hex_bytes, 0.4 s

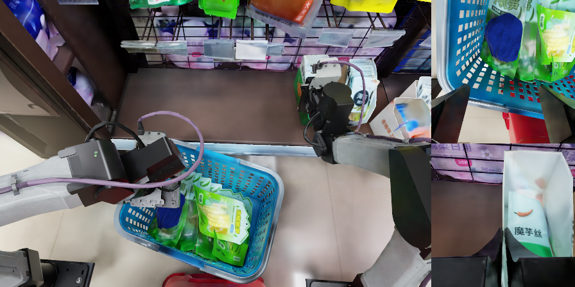R 242 592 481, -2 20 98, 100 -4 2, 2. L -161 577 162, 2 94 34, 100 1 -7, 87. Camera 710, -3 89 46, 100 3 0

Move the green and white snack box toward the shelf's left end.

7FE7FA8077ED7F3810FEA800800800800800800002
